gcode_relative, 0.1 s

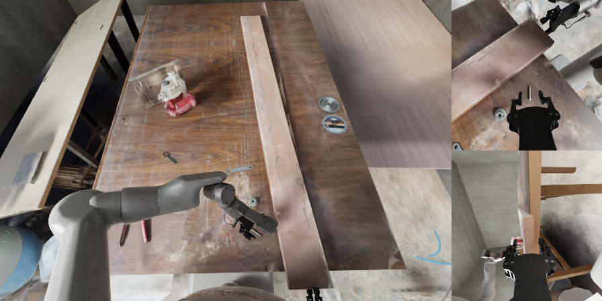R 63 -275 18, 99 -8 -12, -12 1 -99, 59. L 258 -88 61, -29 -49 -82, -86 50 0, 46. Camera 148 0 854, 48 3 -88, 1 -100 -2

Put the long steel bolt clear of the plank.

T1 G91 G1 X-4.6 Y0.1 Z-0.5 A0.0 B0.2 C0.0 S60.0
T2 G91 G1 X0.0 Y0.0 Z0.0 A0.0 B0.0 C0.0 S46.5
